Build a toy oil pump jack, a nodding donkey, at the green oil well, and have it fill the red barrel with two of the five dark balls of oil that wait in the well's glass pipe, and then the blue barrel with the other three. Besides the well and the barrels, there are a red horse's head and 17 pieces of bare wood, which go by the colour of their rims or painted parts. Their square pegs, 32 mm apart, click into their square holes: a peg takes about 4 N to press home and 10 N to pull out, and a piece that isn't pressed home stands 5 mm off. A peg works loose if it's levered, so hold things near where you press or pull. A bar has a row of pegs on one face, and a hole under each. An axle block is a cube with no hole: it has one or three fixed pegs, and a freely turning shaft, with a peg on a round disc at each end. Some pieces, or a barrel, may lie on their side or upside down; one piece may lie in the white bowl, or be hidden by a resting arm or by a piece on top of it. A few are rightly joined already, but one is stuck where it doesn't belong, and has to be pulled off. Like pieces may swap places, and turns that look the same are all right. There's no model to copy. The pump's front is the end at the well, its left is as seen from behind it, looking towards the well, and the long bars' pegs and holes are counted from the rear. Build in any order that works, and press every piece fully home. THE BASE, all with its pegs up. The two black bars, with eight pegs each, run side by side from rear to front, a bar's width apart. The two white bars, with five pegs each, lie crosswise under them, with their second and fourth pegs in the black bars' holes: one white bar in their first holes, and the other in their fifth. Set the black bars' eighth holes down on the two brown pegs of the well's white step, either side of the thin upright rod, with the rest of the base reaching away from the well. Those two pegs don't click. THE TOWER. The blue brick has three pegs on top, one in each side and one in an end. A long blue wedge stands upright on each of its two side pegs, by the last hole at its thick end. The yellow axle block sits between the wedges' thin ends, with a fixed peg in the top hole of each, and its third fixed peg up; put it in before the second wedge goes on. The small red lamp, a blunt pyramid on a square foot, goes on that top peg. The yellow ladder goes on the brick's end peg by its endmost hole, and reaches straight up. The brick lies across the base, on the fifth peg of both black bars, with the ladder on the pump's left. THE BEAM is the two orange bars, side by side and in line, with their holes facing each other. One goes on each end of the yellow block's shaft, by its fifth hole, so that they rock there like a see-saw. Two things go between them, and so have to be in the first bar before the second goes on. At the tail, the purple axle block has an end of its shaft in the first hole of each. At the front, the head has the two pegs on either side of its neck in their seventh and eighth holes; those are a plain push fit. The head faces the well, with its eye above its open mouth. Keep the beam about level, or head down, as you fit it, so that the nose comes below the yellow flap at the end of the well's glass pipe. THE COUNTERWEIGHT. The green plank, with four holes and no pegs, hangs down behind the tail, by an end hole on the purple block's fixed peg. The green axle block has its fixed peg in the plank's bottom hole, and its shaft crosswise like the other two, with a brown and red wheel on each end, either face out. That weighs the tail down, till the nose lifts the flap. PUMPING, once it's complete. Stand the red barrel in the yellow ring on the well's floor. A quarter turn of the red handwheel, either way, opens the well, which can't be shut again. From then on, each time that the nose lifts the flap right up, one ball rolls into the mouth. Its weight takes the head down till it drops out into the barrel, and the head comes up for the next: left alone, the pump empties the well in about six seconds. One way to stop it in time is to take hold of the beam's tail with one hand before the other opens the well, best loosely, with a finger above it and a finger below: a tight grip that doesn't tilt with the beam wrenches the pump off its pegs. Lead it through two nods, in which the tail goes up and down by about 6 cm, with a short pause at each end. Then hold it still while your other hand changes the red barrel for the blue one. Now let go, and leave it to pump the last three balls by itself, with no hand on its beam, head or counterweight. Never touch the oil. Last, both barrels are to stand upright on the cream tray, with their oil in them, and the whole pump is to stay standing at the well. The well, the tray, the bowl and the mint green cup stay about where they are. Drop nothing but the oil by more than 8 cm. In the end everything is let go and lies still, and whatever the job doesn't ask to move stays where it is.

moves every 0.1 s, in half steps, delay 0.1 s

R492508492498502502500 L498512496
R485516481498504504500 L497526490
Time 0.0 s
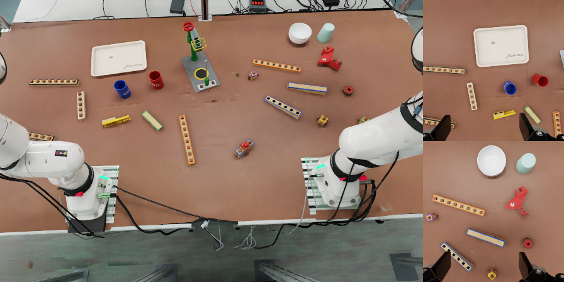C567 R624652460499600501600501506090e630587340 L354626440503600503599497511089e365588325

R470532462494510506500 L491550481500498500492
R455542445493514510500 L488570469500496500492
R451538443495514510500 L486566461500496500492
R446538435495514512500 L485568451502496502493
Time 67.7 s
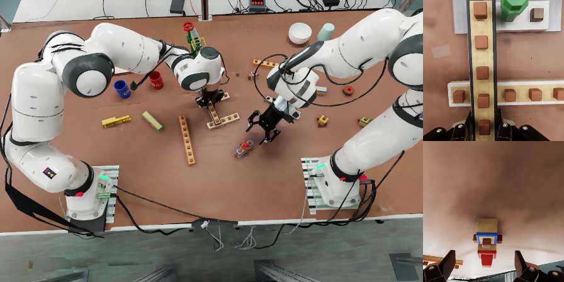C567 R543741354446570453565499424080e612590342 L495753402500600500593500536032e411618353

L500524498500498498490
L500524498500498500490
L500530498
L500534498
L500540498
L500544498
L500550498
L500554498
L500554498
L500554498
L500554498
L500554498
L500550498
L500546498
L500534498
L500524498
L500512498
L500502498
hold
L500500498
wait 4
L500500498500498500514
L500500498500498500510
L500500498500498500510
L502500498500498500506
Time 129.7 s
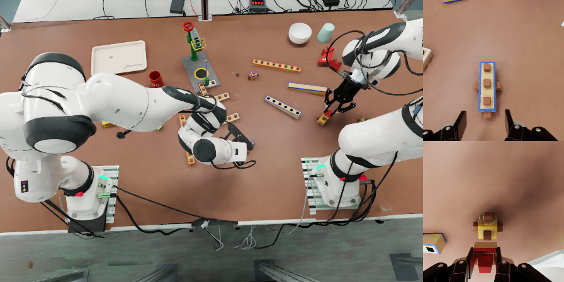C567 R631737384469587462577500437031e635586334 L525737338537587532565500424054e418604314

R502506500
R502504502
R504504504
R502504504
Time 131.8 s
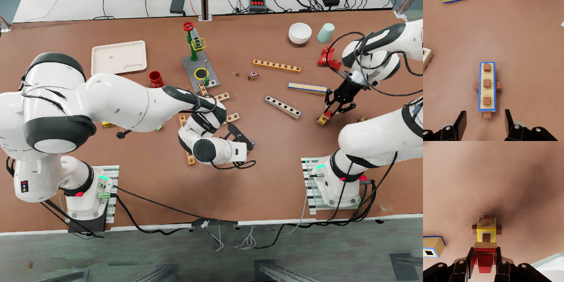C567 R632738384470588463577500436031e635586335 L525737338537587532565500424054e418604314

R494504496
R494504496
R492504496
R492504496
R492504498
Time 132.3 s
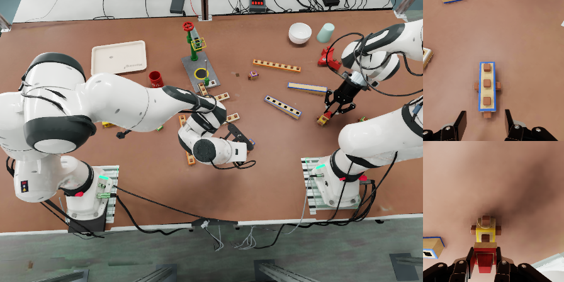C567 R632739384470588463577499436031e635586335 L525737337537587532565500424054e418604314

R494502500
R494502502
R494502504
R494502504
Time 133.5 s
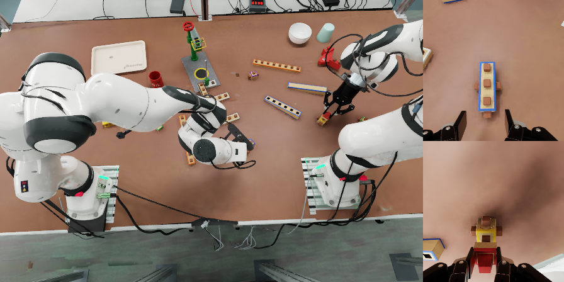C567 R631740383470588464576499435031e635587336 L525737337537587532565500424054e418604314

hold
R500504500
hold
R498504502
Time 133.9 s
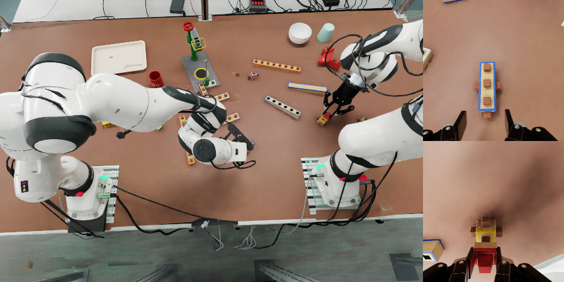C567 R631741383470588464576499434031e635587336 L525737337537587532565500424054e418604314

hold
R498504502
hold
hold
R500504502
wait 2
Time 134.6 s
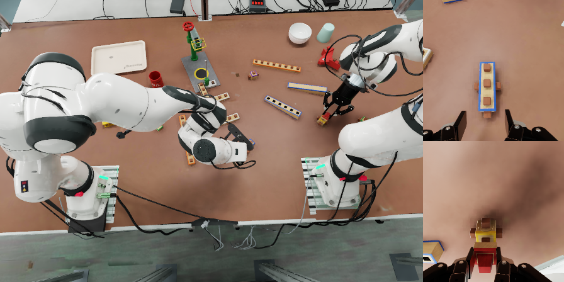C567 R631741383470588464576499434031e635587337 L525737337537587532565500424054e418604314

R500504502
hold
R500502502
R500502502
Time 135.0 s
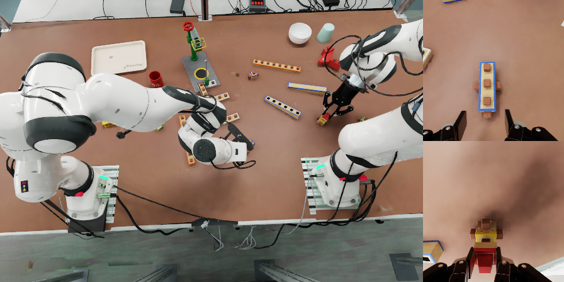C567 R631742383469588464576500435031e635587338 L525737337537587532565500424054e418604314

R500502502
hold
R500504502
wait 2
R500504502
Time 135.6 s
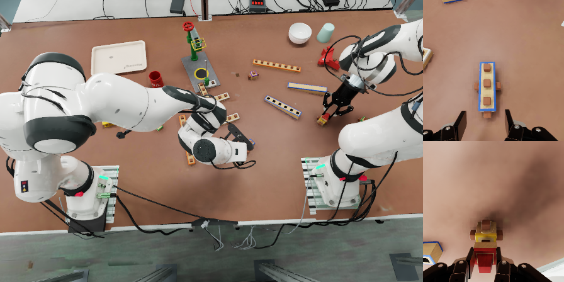C567 R631742383469588464576500435031e635587338 L525737337537587532565500424054e418604314

hold
R498504500
hold
hold
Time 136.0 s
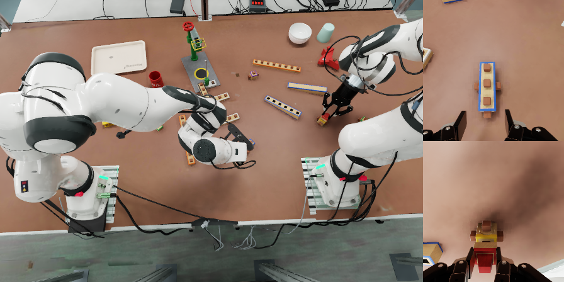C567 R631743384469588464576500435031e635587339 L525737337537587532565500424054e418604314

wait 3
R500502500
R500504500
R502506500
R502508500
R502510500
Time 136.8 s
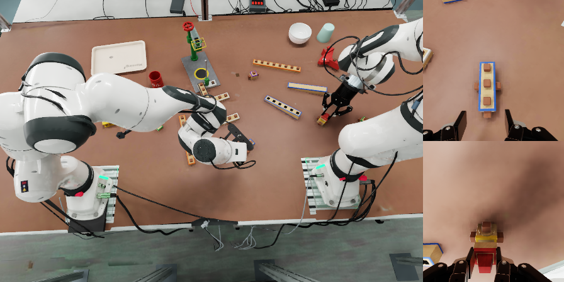C567 R631743384469588464576500435031e635587340 L525737337537587532565500424054e418604314

R500510500
R502512500
R502516500
R502518500
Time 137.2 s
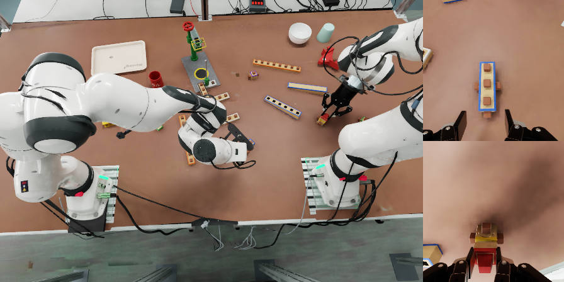C567 R631744384469588464576500435031e635588341 L525737337537587532565500424054e418604314

R502520500
R502522500
R502524500
R502528500
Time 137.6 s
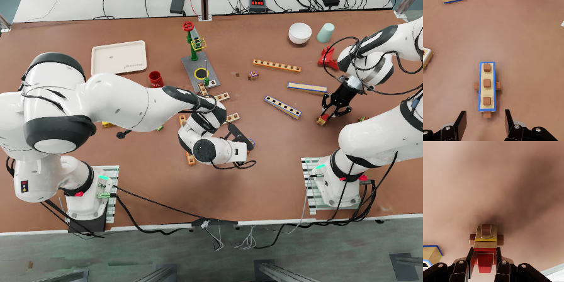C567 R631745384469588464576500435031e635588341 L525737337537587532565500424054e418604314

R502532498
R502534496
R502538496
R502538496
R502538496
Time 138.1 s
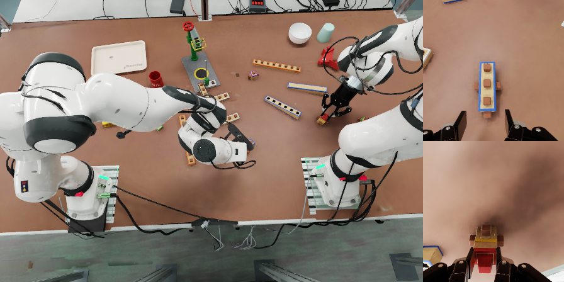C567 R631745384468588464576501435031e635588342 L525737337537587532565500424054e418604314

R502538496
R502538496
R502532496
R502528496
R502518496
R502508496
R502500496
R502492496
R502492496
R502492496
R502492496
R502492496
R502492496
R502492496
R502492496
R504492496
R504492496
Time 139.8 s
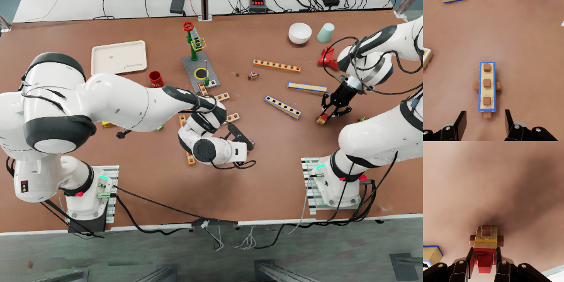C567 R631745384469588464576500435031e635588342 L525737337537587532565500424054e418604314

R502492496
R500492496
R500492498
R500494498
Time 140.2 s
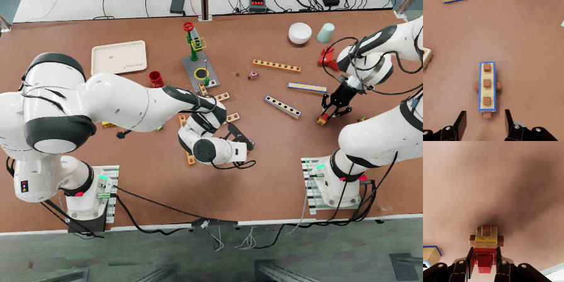C567 R631744384470588463576499435031e635588341 L525737337537587532565500424054e418604314

R500496498
hold
R502500496
R502502496
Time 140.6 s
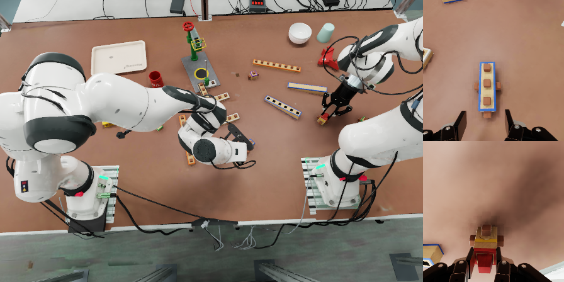C567 R631744384470588464576500435031e635588340 L525737337537587532565500424054e418604314

R502502496
R502502496
hold
hold
hold
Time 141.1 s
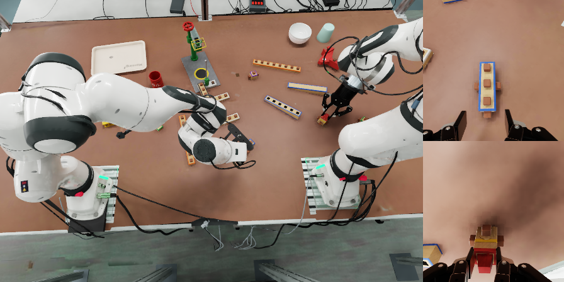C567 R631744383469588463576499435031e635588340 L525737337537587532565500424054e418604314

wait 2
R500502502
R500504502
R500508502
R500512502
R500516502
R500520502
R500524502
R500528504
R498526504
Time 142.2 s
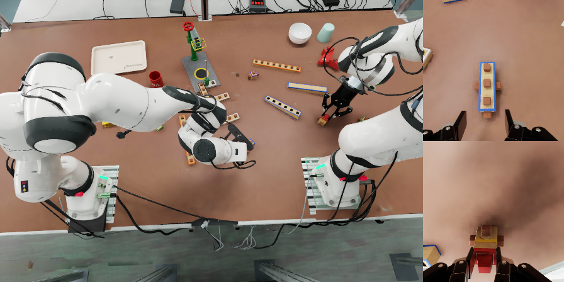C567 R631744383470588464576499435031e635588340 L525737338537587532565500424054e418604314

R498524506498500500490
R498524506496500502490
R498524506494500504490
R498524506496500508490
R498522506497500510490
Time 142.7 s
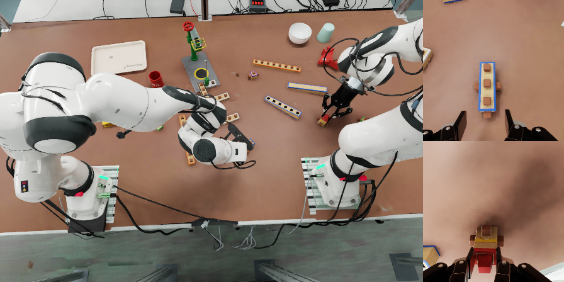C567 R631745383470588464576499435031e635588340 L525737338537587532565500424054e418604314

R498522508500500508490
R496520508502502508490
R494520508504502506490
R492520508506502504490
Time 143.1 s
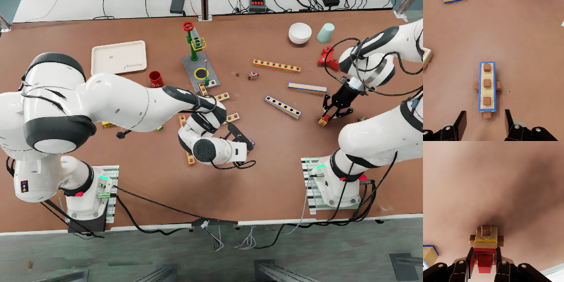C567 R632745383469588464577501436031e635588341 L525737338537587532565500424054e418604314

R492520508506502500490
R492520508506502496490
R492520508504502494490
R492520508502502492490
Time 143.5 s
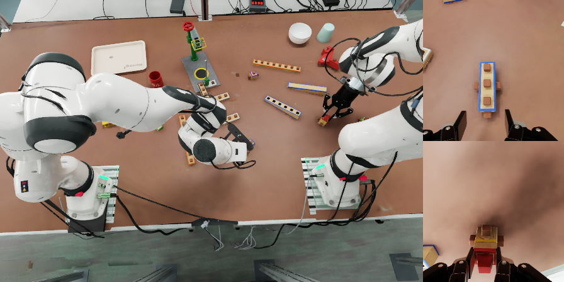C567 R632745383469588465577502436031e635588340 L525737338537587532565500424054e418604314

R492520508500502492490
R492520508499502490490
R494520508494500492490
R494520508492500494490
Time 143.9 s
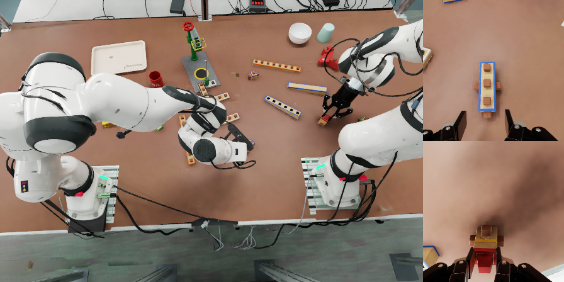C567 R632745383470589465576500435031e635588340 L525737337537587532565500424054e418604314

R494520508492500498490
R494520508492500500490
R496520508494498502490
R496520508496498504490
R496520508
R496520508498498504490
R496526508
R496530508
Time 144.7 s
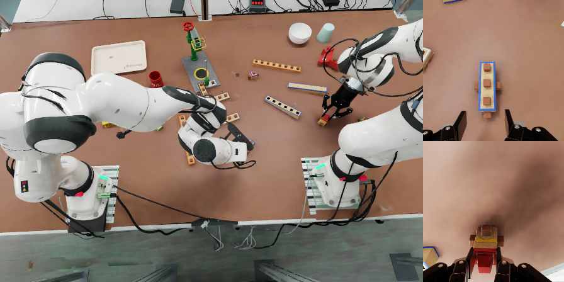C567 R631745383470589465576499435031e635588340 L525737337537587532565500424054e418604314

R496534508
R496540508
R496544508
R494550508
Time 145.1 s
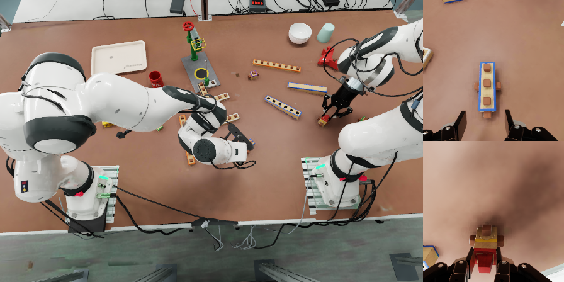C567 R632745383470589465577500436031e635588340 L525737338537587532565500424054e418604314

R494550508
R494552508
R494552508
R494552508
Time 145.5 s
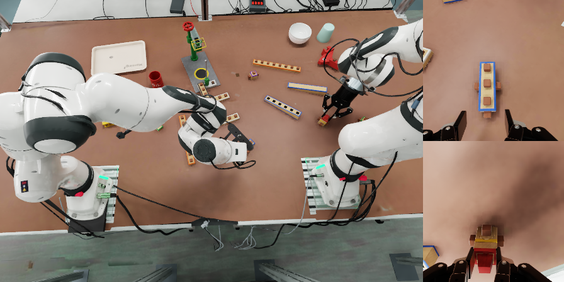C567 R632745383470589465577501436031e635588340 L525737338537587532565500424054e418604314

R494548508
R494544508
R494532508
R494522508
R494510508
R494498508
R494494508
R494492506
R494494504
R494496504
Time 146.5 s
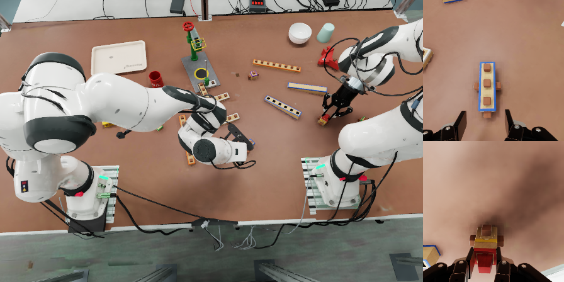C567 R631744383470588465577501436031e635588340 L525737338537587532565500424054e418604314

R496496502
R496496502
R496498502
hold
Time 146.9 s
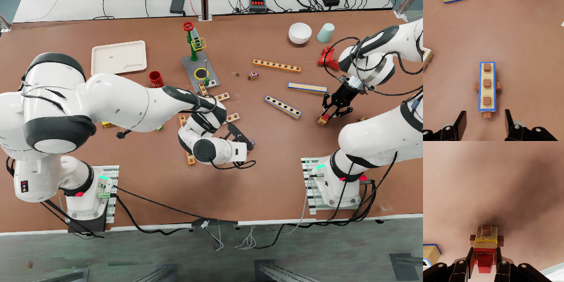C567 R631744383469588464576501436031e635588340 L525737338537587532565500424054e418604314

hold
hold
hold
hold
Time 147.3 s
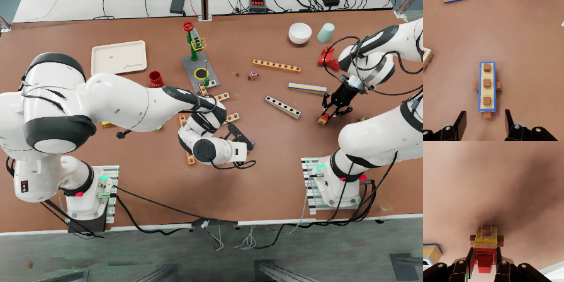C567 R631744384469588464576500435031e635588340 L525737338537587532565500424054e418604314

R500504500
R502506500
R502510500
R502514500
R502518500
R502522500
R502524502
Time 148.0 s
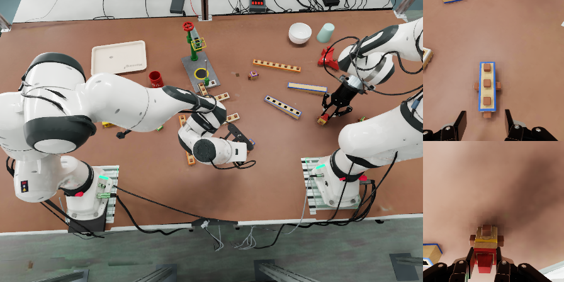C567 R631744383469588463576500435031e635588340 L525737338537587532565500424054e418604314

R502526504
R502524506500500498490
R502522508498500500490
R502520508496500502490
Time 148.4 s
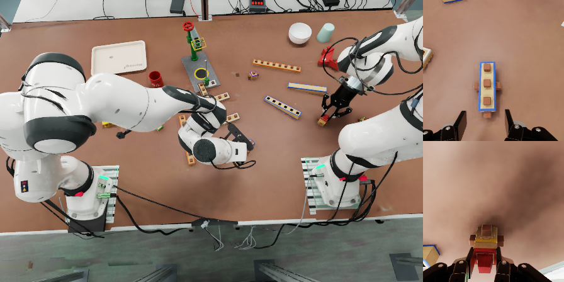C567 R631745383469587462576499435031e635588342 L525737338537587532565500424054e418604314

R502520508494500506490
R502520508498500508490
R502520506501500510490
R502520506508500508490
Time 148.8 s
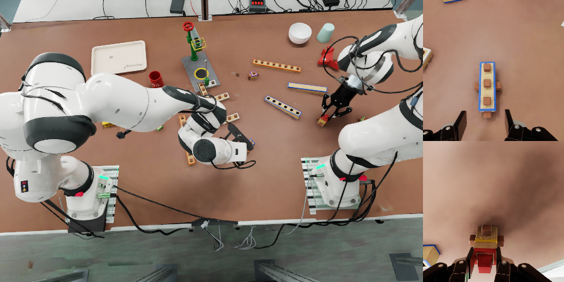C567 R631745383468586461576499435031e635588343 L525737338537587532565500424054e418604314

R500520506514502509490
R500520504516502503490
R500520502518502499490
R500520502516502493490
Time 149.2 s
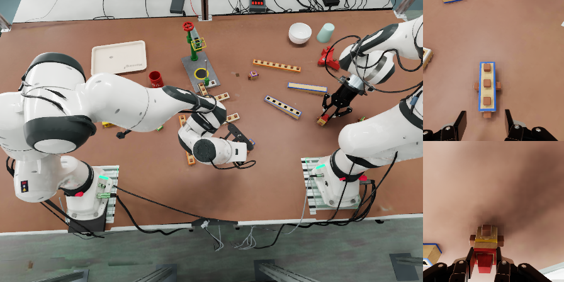C567 R631745383466586462576502435031e635588343 L525737338537587532565500424054e418604314

R500520502517502489490
R500520502513500487490
R500520504509500482490
R500520504505500484490
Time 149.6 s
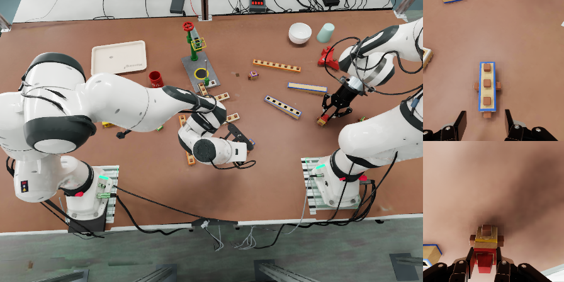C567 R631745383468588464576501435031e635588341 L525737338537587532565500424054e418604314

R500520504501498484490
R502520504497498490490
R504520504494498494490
R504520504494498500490
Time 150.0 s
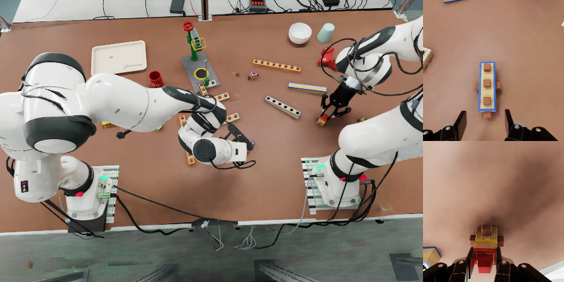C567 R630745383472588463576497435031e634588341 L525737338537587532565500424054e418604314

R506520504494498504490
R506520502498498506490
R506520502502498508490
R506522500506498506490
